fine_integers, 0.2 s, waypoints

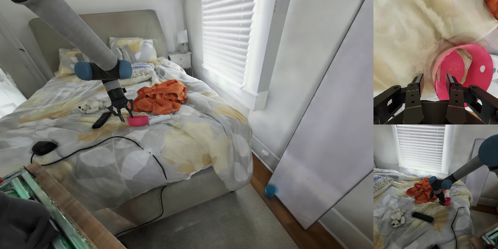R 497 291 50, -15 -38 -91, 79 -60 12, 36. Camera 126 -375 452, 66 48 -58, 53 -84 -8
49714,29079,5028,25420,12291,-4485,3618

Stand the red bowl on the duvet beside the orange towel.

49759,28634,3828,25401,12266,-4551,32
